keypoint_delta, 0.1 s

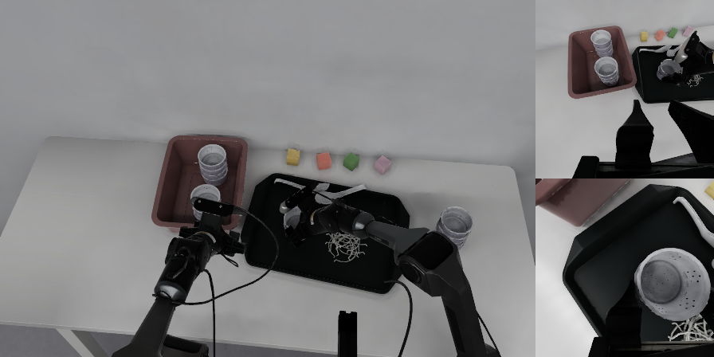R 82 1202 701, -31 88 36, 77 0 64, 74. L -105 1031 587, 20 75 63, 95 0 -31, 50. Camera 1237, 0 81 58, 100 0 0

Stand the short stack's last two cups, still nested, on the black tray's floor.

R493500500505494514484495498 L500500500505500499496500502
